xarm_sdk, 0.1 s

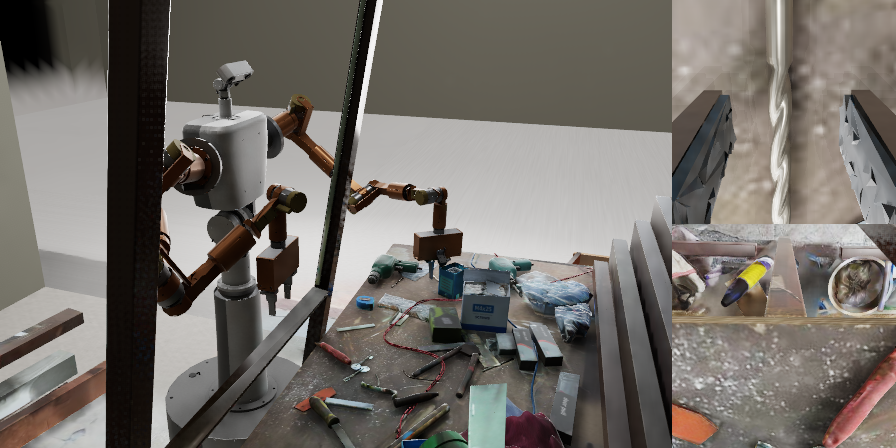R 342 -454 174, 0 0 -100, -2 100 0, 84. L 619 174 20, 0 0 -100, -80 -60 0, 25. Camera 934 -1678 875, -32 88 -34, 94 34 0
right.set_servo_cartesian([342.5, -454.4, 174.5, 179.9, -0.1, -178.7])
right.set_gripper_position(849)
left.set_servo_cartesian([618.6, 174.0, 20.1, 179.9, 0.2, -53.1])
left.set_gripper_position(252)

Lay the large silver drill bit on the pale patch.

left.set_servo_cartesian([619.5, 174.9, 18.3, 180.1, -0.1, -52.8])
left.set_gripper_position(246)
